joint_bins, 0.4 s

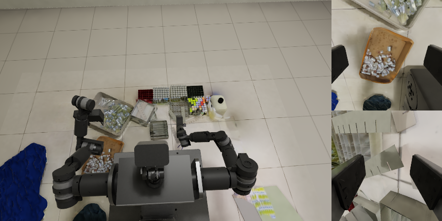R joints 148 -87 -31 61 24 -50 17, 506 -172 67, 58 -2 -81, -81 2 -58, 50. L joints -127 -90 104 -101 -13 136 -21, 418 405 323, 0 -1 -100, 1 -100 1, 86. Camera -100 -36 1480, 46 -2 -89, -5 -100 0

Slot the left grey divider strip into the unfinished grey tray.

122 115 120 90 138 152 121 136 128 128 128 128 128 128 128 255
